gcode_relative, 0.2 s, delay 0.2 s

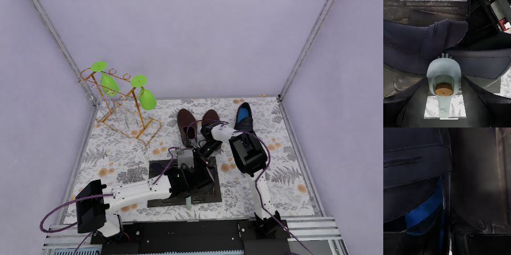R 257 -34 38, -50 69 -53, 57 -20 -80, 9. L 193 10 134, 68 -1 -73, 3 -100 5, 43. Camera -123 -7 973, 56 -1 -83, -2 -100 0

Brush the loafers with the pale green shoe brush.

T1 G91 G1 X0.0 Y0.0 Z0.0 A0.0 B0.0 C0.0 S0.0
T2 G91 G1 X12.0 Y23.7 Z1.4 A-0.9 B4.2 C-2.1 S0.0
